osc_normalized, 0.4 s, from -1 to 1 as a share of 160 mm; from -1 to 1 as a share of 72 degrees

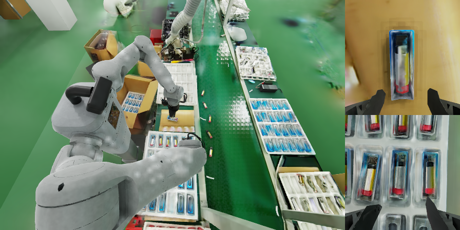R 365 -110 209, 1 21 -98, 100 -3 0, 44. L 307 223 81, 1 1 -100, 28 96 1, 41. Camera 307 -283 917, -1 52 -86, 100 0 -1

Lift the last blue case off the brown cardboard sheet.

[0.000, 0.000, 0.000, 0.000, 0.000, 0.000, -0.06, -0.070, 0.019, -0.277, 0.000, 0.002, 0.001, -0.01]
